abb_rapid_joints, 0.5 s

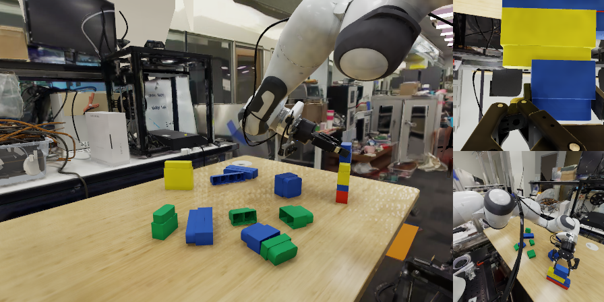R joints 15 84 -50 -52 9 72 128, 505 -241 143, -83 -39 -40, 44 -90 -4, 63. Camera 106 499 316, 79 -58 -21, -59 -81 -1
MoveAbsJ [15.1,83.6,-50.1,-52.5,8.7,71.7,127.5], vmax, fine, tool0;
g_MoveTo 63.3;

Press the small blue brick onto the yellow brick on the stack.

MoveAbsJ [14.7,83.2,-48.6,-52.6,7.4,72.2,128.7], vmax, fine, tool0;
g_MoveTo 23.3;
